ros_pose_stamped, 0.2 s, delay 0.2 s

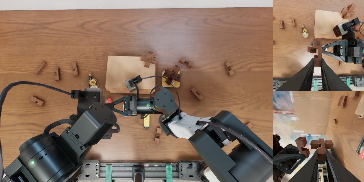R 228 95 162, -1 100 -3, 9 -3 -100, 17. L 198 118 215, 48 -8 -87, -1 -100 8, 18. Camera 145 4 705, 25 1 -97, 0 -100 -1
right_pose: {position: {x: 0.2280, y: 0.0950, z: 0.1622}, orientation: {x: -0.716, y: -0.037, z: -0.027, w: 0.697}}
right_gripper: {position: 0.0174}
left_pose: {position: {x: 0.1977, y: 0.1179, z: 0.2146}, orientation: {x: 0.968, y: 0.007, z: 0.249, w: 0.042}}
left_gripper: {position: 0.0175}

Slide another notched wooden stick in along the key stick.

right_pose: {position: {x: 0.2280, y: 0.0949, z: 0.1622}, orientation: {x: -0.715, y: -0.037, z: -0.028, w: 0.697}}
right_gripper: {position: 0.0000}
left_pose: {position: {x: 0.2005, y: 0.1206, z: 0.2078}, orientation: {x: 0.962, y: 0.010, z: 0.266, w: 0.060}}
left_gripper: {position: 0.0000}
